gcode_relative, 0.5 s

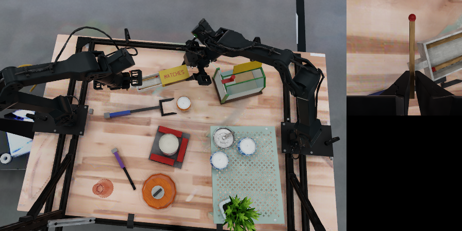R 213 5 104, -21 57 -79, -94 -35 -1, 58. L 127 225 132, 18 -26 -95, 7 -96 28, 5. Camera -200 25 1005, 25 2 -97, 9 -100 1

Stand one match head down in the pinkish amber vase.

T1 G91 G1 X0.0 Y0.0 Z0.0 A0.0 B0.0 C0.0 S46.0
T2 G91 G1 X-3.5 Y9.0 Z-12.5 A-1.1 B3.5 C13.6 S0.0
